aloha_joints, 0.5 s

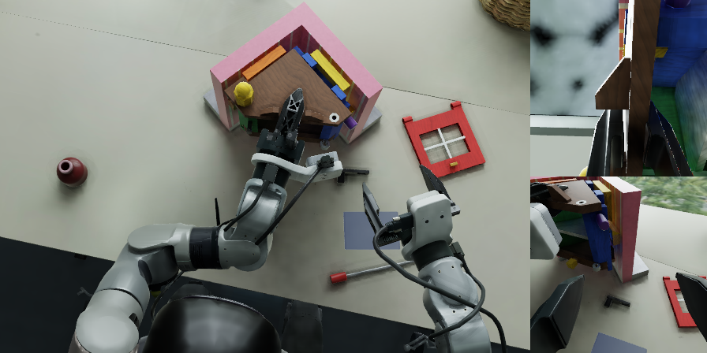R joints 5 -58 -18 -37 64 36 8, 304 -169 170, 84 46 -28, 48 -88 1, 79. L joints -50 10 -62 -4 78 69 -32, 390 -18 193, 99 -12 2, 2 0 -100, 10. Camera 77 -32 936, 25 5 -97, 20 -98 0
[-0.880, 0.167, -1.085, -0.066, 1.360, 1.200, -0.551, 0.12, 0.096, -1.013, -0.315, -0.638, 1.114, 0.634, 0.144, 0.95]

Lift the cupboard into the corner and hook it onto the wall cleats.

[-0.881, 0.171, -1.069, -0.061, 1.335, 1.182, -0.532, 0.00, 0.096, -1.013, -0.315, -0.638, 1.114, 0.634, 0.144, 0.96]
